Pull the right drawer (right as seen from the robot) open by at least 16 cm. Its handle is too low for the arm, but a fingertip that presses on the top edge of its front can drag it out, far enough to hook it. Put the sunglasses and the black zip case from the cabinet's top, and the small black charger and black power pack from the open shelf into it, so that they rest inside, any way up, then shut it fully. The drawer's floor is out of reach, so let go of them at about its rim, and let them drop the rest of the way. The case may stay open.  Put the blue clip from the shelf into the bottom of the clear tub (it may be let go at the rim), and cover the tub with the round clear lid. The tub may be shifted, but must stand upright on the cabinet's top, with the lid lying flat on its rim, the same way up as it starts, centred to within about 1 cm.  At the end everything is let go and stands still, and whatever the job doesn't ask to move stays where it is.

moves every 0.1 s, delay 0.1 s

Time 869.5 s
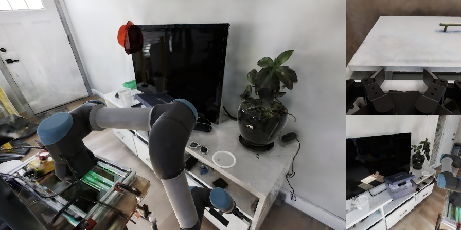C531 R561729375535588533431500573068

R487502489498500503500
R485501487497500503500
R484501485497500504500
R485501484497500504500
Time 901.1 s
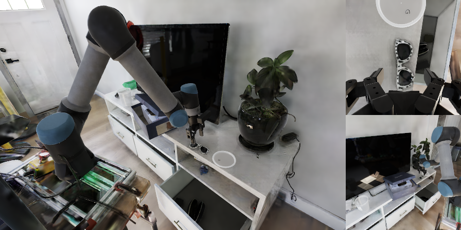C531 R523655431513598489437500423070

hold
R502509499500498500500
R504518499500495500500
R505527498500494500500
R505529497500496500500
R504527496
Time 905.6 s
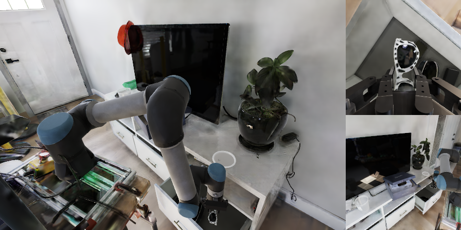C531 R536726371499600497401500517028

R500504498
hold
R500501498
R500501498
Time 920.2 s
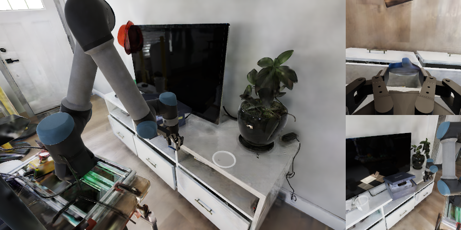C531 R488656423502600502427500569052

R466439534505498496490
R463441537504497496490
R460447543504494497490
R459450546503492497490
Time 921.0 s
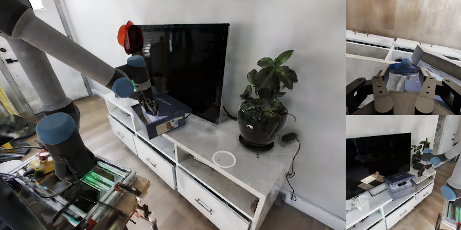C531 R459618452508599512419499558052

R458475561504492497490
R458480563504493498490
R460489566504494498490
R461494567504494498490
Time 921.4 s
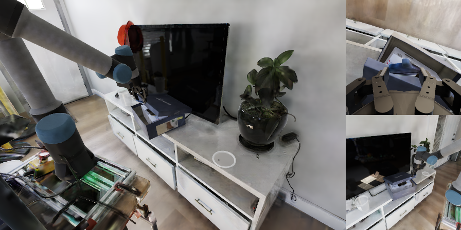C531 R443610473509598517413499550052

R462499568504494498490
R461500568504495498490
R461500568503495498490
R461500568503495498490
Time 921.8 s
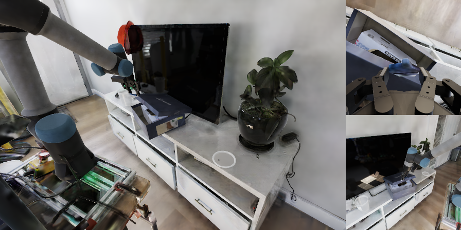C531 R430610494509597521410499544052

R462500568504495498490
R461501568504495499490
R461501568504495499490
R461500568503494499490
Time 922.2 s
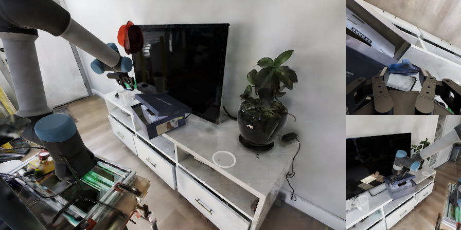C531 R414610522510596526407499537052

R462503568503495498490
R462505568503495498490
R463511568503496499490
R464514568503497499490
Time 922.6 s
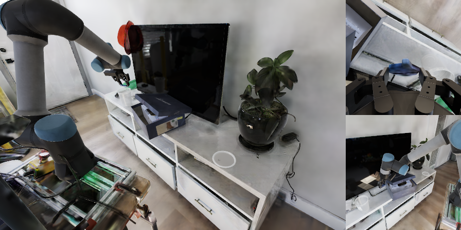C531 R400612546510595530405500531052

R467521567
R468525566501499499490
R473528559
R475528554
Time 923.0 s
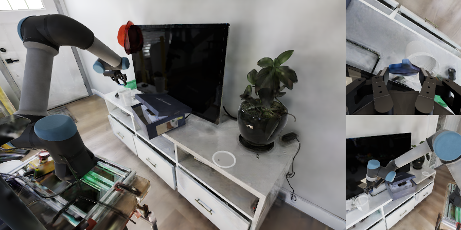C531 R389618567510594532404500529052

R483521539
R487515529
R494507513
R497503506
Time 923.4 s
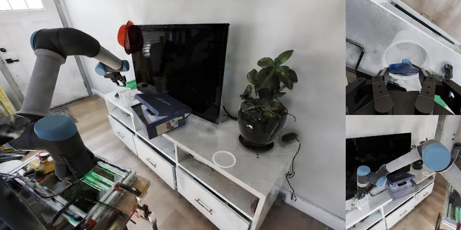C531 R382626583510594532404501529052

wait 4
R500505503
R501511506
R502519509
R502522511
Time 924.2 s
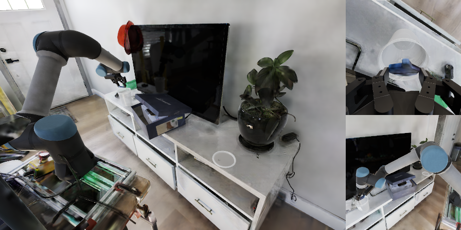C531 R381630585510594532404500529052

R502521510
R503519509
R502511505
R502505503
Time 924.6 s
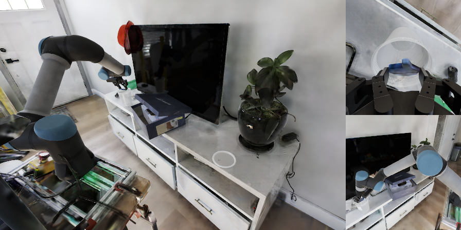C531 R381637588510594532404501529052

hold
hold
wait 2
R501499500500500501516
R501499500500500501516
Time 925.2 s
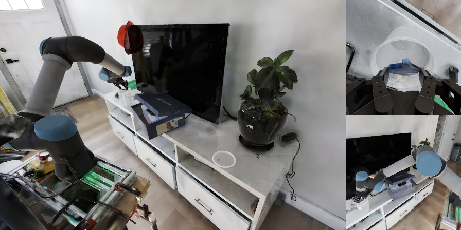C531 R382638589510594532404500529052

R500499500500500500516
R500498500501500500511
hold
hold
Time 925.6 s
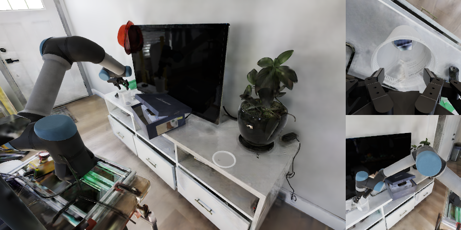C531 R382638589510594533404500529067

hold
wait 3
R500491495499500500500
R501483490498500500500
R503466479496500501500
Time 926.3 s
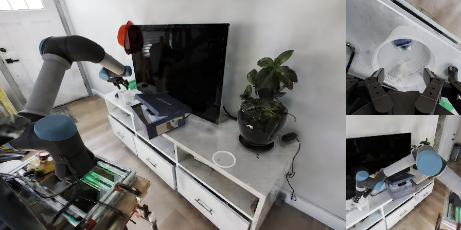C531 R382636588509594532404500529067

R505455472495500501500
R513452460494500502500
R521458454495500502500
R534473445495500502500
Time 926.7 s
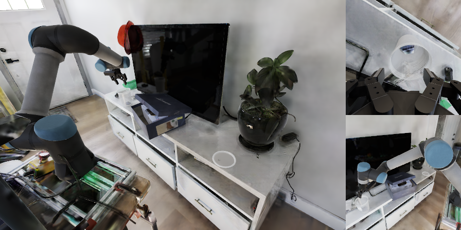C531 R383623579508596527404500528067

R541484442496500501500
R547495439497500501494
R549497439498500501494
R550498439498500501492
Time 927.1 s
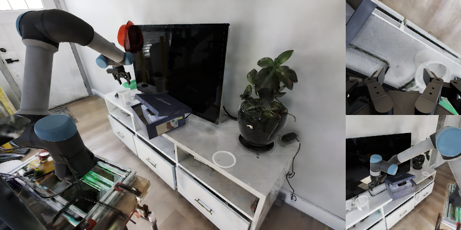C531 R397615559506597522404500528067

R550498440497500501500
R549498439497500501495
R549498439497500501500
R549498439497500501495
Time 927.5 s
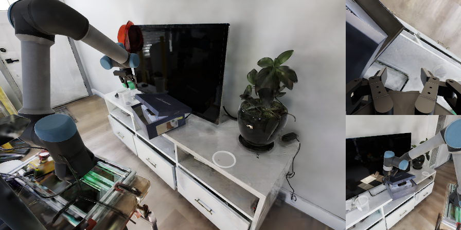C531 R418614534505598518404500528058

R549499440
R549499439498500501495
R549499439498500501500
R549498439497500501495
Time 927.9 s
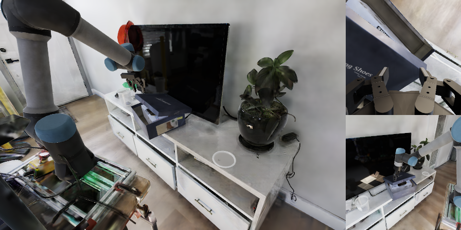C531 R436614512504599515404500528052

R549499439497500501500
R549499438497500501495
R549499438497500501500
R548499439497500501495
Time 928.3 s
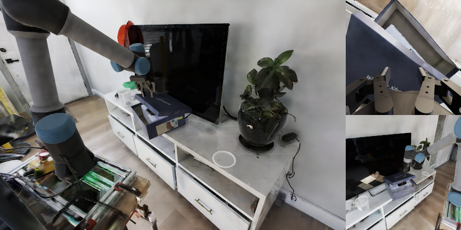C531 R452613493503599512404500528048

R548500439
R549505439497500501500
R550509441
R552517444497500501500
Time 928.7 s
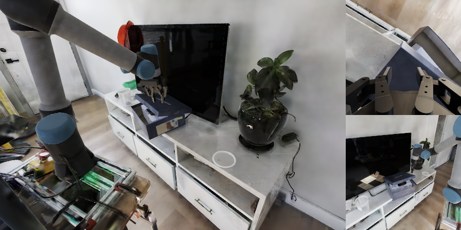C531 R473613468503600508404500528043

R552523447498501501500
R553532451497501502500
R553537454
R553542457
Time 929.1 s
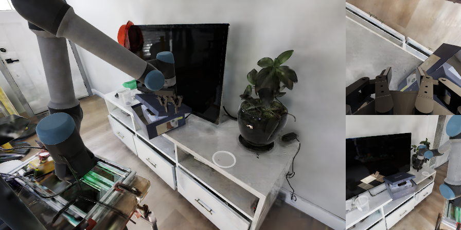C531 R492621450502600506404500529043

R552543458498500501500
R553543459
R553544459
R553544458498500501500
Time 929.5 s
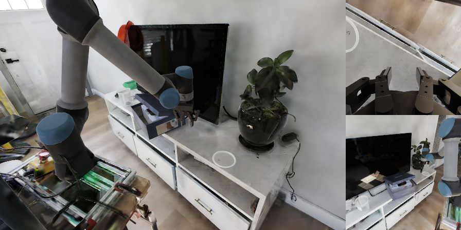C531 R511636435501600503404500528043

R552544458
R551542460
R549542462499500501500
R539534469
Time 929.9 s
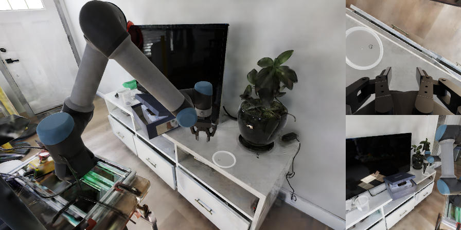C531 R531651421500600502404500528043

R529528475498500501500
R517517485
R511513490
R504507495
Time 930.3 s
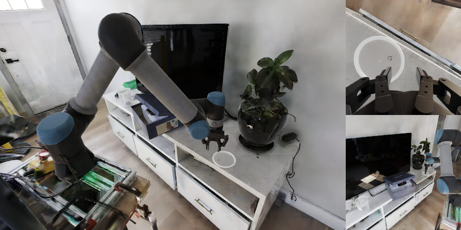C531 R541659413500600500404500528043

R501506497
R499504499
R499504499
R500502499
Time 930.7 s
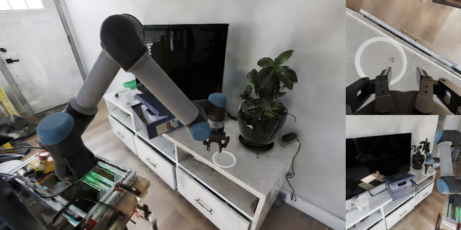C531 R542660412500600500404500528043

hold
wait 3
R499510499
R498519498
R498525498
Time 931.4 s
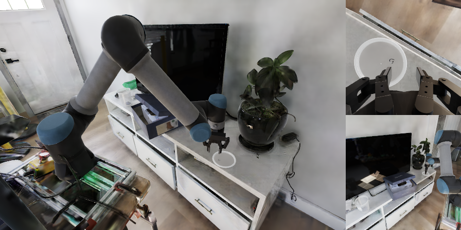C531 R542662412500600500404500528043

R499523499
R499516500
R500509500
R500503500
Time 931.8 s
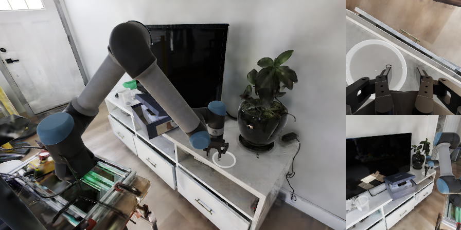C531 R541669411500600500404500528043

R500502500
R500501500500500500460
R500502500500500500460
R500501500500500500460
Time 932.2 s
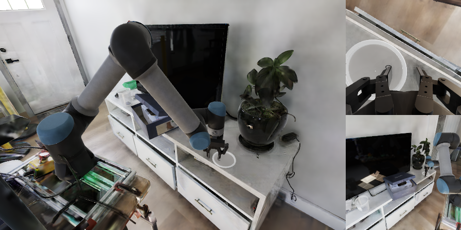C531 R541670411500600500404500528042

R500501500500500500473
R498500500500500500487
R499500500500500500490
R498500500500500501490
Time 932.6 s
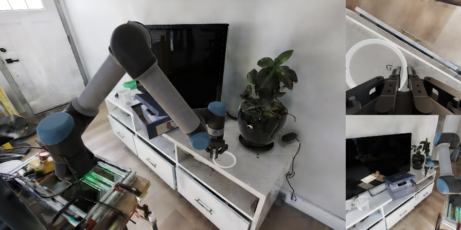C531 R542670411500600500404500528010

R499500500500500501490
hold
hold
hold
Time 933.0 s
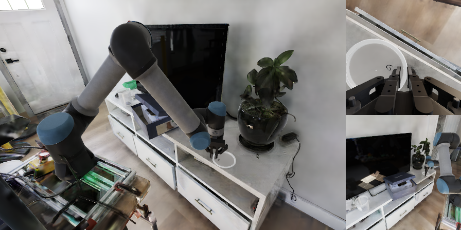C531 R542670411500600500404500528010

R499489500
R499479500
R494459505
R490447510500499499490
R476441522500497499490
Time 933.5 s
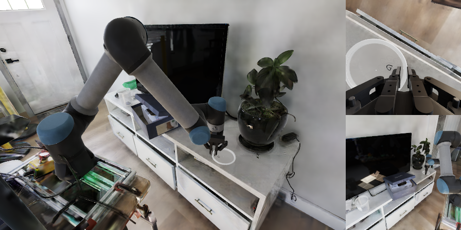C531 R541664411499600500404499528010

R466444531500496499490
R457448540500496499490
R455449542500496499490
R453450543500495499490
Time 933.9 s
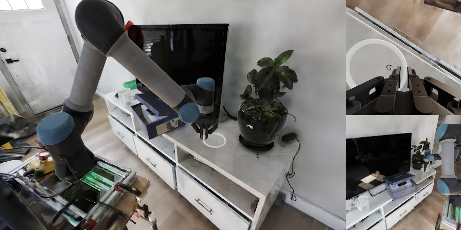C531 R530644421499600500403499525010

R453450543500495500490
R452452544500495500490
R451455545500496500490
R449459548501495499490
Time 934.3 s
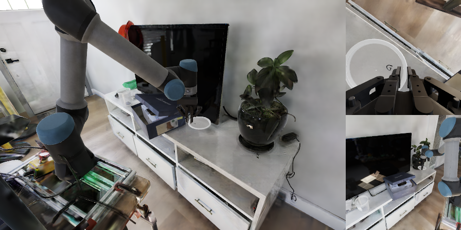C531 R510626437499600499402499519010

R449462550501495499490
R448469552500495499490
R447473554500495499490
R446480556500495499490
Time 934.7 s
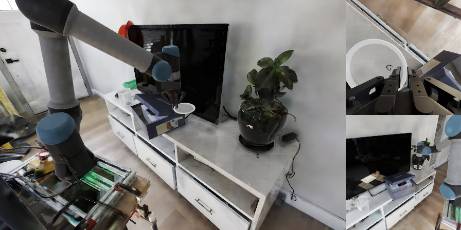C531 R492613455499600500401499513010

R446483557501494500490
R446489558500495500490
R447492559501494499490
R447496560501495499490
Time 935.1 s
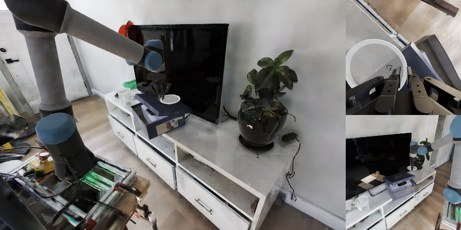C531 R472609475499600499400499506010

R447498560501494500490
R447499560500495500490
R446499560500495500490
R447499560500495500490
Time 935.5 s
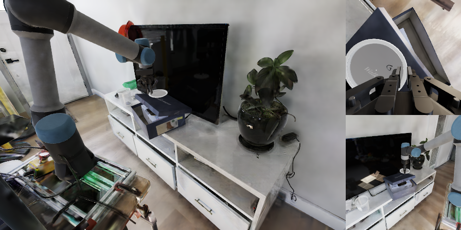C531 R453609496499600500400499499010

R446499560500495500490
R447499560500495500490
R446500559501495500490
R446499559501494500490
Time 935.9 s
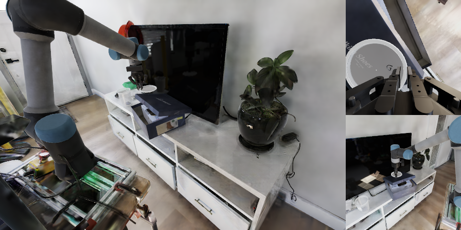C531 R434608517500600499400499493010

R445500559500494500490
R446499559500495500490
R446500559500495500490
R446500559500495500490
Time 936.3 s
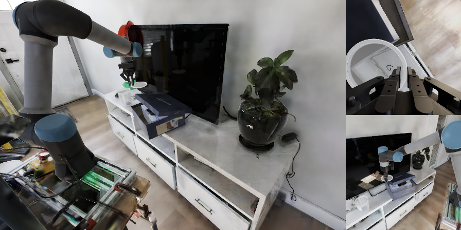C531 R414609538500600500401500487010

R445500559500494500490
R445505558500495500490
R445508557501495500490
R446519555500496500490
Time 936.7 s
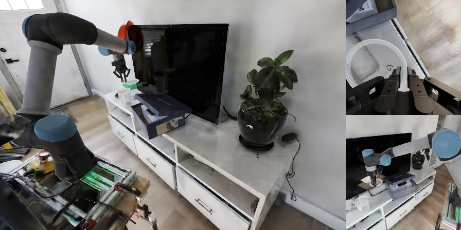C531 R395609559500600500402500480010

R446526552500497500490
R451535546
R455538541
R466533528
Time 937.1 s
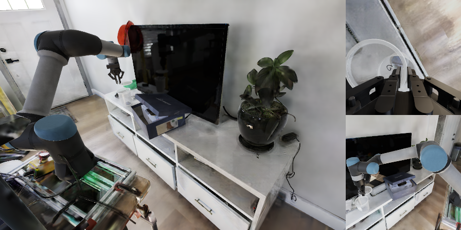C531 R377619577500600500403500477010

R475525519
R487511508
R493505505
R496500501
